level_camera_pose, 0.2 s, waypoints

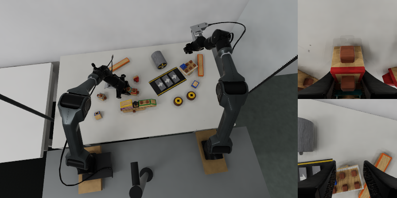R 223 775 605, -23 92 31, 91 9 40, 48. L -137 890 404, 50 87 -7, 13 0 99, 31. Camera 908, -2 93 37, 100 2 0
R556694401477592531591509540048 L466722351550587493513500599031

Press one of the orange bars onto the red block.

R570700404490595529599506515048 L466722351550587494513499599000
